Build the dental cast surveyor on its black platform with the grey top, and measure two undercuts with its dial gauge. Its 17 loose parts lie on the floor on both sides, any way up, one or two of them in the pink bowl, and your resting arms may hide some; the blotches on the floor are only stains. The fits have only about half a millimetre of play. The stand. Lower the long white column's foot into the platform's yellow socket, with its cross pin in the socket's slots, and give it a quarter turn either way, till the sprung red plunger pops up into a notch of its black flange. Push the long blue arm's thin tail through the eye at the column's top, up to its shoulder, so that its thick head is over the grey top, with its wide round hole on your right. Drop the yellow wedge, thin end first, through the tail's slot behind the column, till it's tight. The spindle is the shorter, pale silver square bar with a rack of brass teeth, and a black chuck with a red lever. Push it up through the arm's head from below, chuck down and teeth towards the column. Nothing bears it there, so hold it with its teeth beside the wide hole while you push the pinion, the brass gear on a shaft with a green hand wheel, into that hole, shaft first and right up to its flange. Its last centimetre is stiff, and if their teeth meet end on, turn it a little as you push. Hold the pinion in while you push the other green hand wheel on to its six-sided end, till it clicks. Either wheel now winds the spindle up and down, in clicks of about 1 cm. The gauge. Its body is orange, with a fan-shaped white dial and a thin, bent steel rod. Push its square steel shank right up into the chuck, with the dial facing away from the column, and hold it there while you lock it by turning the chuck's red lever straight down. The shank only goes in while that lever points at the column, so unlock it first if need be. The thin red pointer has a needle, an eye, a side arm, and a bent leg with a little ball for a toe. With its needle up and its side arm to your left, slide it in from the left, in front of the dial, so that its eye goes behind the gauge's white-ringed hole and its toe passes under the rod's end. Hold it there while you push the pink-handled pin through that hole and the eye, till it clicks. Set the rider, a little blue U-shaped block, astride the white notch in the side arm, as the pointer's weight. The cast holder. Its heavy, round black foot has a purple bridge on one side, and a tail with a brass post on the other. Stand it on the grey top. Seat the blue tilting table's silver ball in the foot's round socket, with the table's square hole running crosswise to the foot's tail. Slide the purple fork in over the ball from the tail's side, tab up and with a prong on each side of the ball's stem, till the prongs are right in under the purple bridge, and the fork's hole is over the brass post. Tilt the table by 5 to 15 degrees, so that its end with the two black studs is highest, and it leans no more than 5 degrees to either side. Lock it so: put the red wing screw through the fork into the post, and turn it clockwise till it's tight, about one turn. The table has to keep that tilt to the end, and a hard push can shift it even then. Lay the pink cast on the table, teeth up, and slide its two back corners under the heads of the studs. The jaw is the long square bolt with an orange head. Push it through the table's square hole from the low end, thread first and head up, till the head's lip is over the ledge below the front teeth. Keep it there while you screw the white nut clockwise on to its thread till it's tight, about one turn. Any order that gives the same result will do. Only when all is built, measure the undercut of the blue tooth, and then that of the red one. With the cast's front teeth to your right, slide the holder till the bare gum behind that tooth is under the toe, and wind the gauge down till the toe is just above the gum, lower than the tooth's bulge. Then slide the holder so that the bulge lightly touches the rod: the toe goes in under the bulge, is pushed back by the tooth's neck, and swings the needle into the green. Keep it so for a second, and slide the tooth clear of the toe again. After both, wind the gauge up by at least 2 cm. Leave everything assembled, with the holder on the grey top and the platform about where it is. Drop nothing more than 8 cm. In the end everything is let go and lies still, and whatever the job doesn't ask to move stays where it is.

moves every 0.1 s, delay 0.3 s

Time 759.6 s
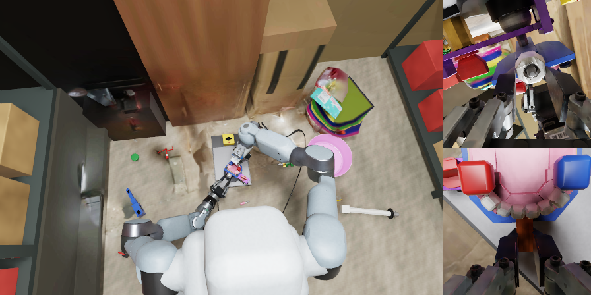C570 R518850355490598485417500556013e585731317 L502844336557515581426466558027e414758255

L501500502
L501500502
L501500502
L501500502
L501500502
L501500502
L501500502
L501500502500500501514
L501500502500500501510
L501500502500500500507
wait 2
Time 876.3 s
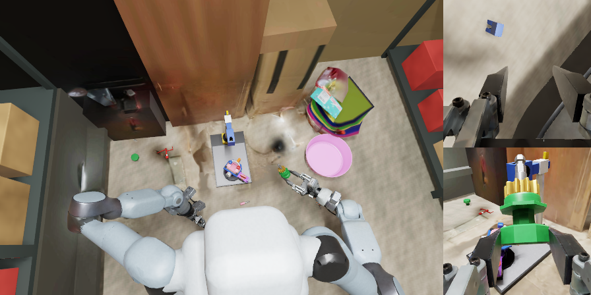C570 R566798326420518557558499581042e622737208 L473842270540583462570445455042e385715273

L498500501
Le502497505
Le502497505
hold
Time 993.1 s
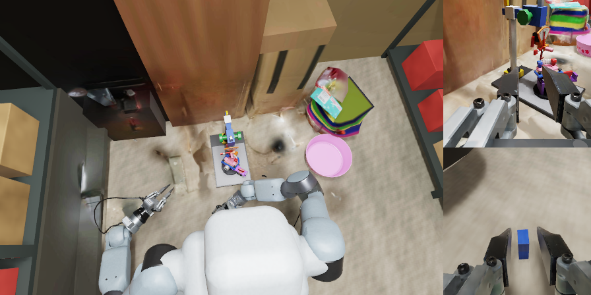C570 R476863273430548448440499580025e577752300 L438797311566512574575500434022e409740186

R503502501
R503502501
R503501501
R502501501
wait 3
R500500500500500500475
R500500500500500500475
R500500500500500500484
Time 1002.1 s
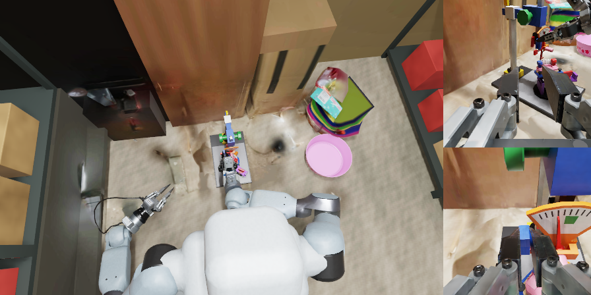C570 R496816360483545587598499520010e595759280 L438797311566512574575500434022e409740186

R500504501
R500507501
R500509500
R498509499
R497507498
R498508498
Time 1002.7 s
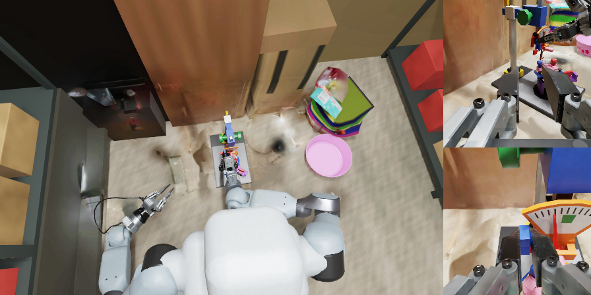C570 R497818361483545588598499520010e595759280 L438797311566512574575500434022e409740186

R497509498
R498510498
R500509497
R501509496
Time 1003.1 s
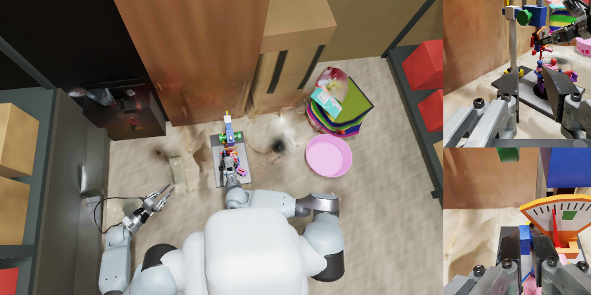C570 R496819362483544588598500519010e594759280 L438797311566512574575500434022e409740186

R501509496
R500509496
R500509496
R501509496
R501509496
R501509496
R501509496
R501509496
R500509496
R500509496
R501509496
R500505497499501498492
R499502497499503497492
R498499498500504497492
R497496499500504498492
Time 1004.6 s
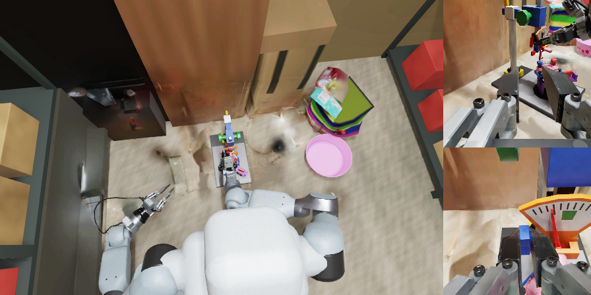C570 R496819362483544588598500519009e593760280 L438797311566512574575500434022e409740186

R496494499500504498492
R496492500500505498492
R497495500
R498498500e497503495
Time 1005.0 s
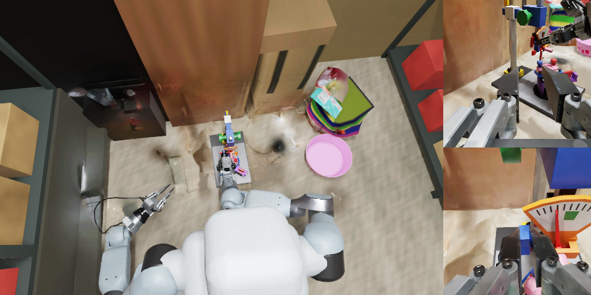C570 R495818362491544589599495513009e589761280 L438797311566512574575500434022e409740186

Re500502495
R499501499
R498501499
R498501499
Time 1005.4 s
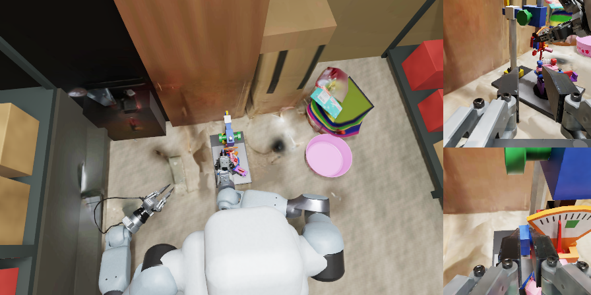C570 R495817362493544589599494510009e587762279 L438797311566512574575500434022e409740186

R498500499
R498500499
R498500499
R498500499
R498500499
R499500499
R499500499
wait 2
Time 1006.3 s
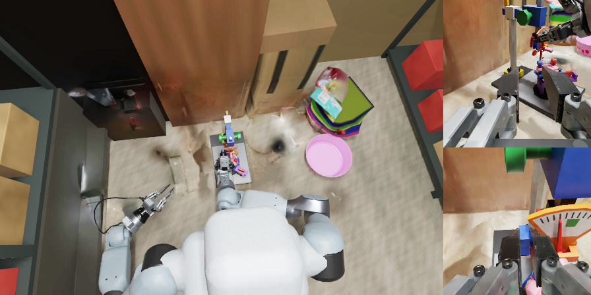C570 R495817362493545589599495510009e587762279 L438797311566512574575500434022e409740186

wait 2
R502501498500496502492
R503502497499492503492
R507506498499495501492
R503507500
R499508500
R500509500
R499506499
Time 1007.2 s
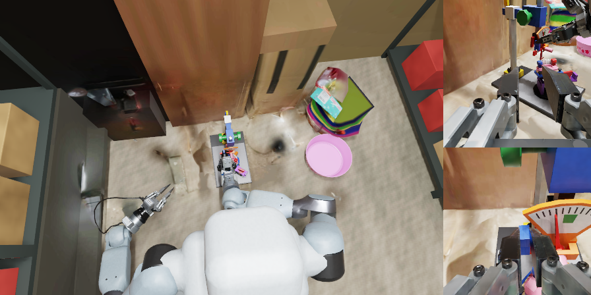C570 R495818361486545588599497517010e592761278 L438797311566512574575500434022e409740186

R500508499
R500510499
R500510499
R501509498
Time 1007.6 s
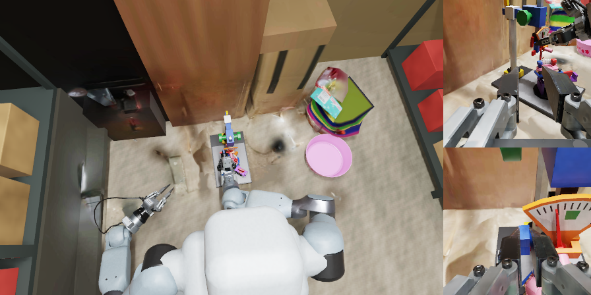C570 R495819362486544589599498516010e591761278 L438797311566512574575500434022e409740186

R502509498
R502509498
R502509498
R502508498
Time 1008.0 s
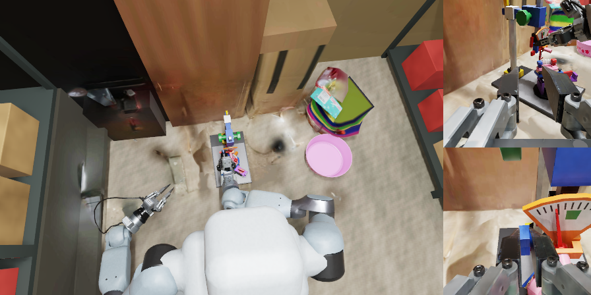C570 R495820362486544589599498516009e590761278 L438797311566512574575500434022e409740186

R502508497
R502508497
R502508498
R502508498
R502508497
R502508497
R502508498
R502508498
R501505498499501498492
R501501498500503498492
R500498499500504498492
R499495500501503498492
R498492501501503499492
R500492501501504499492
R499494501e494504494
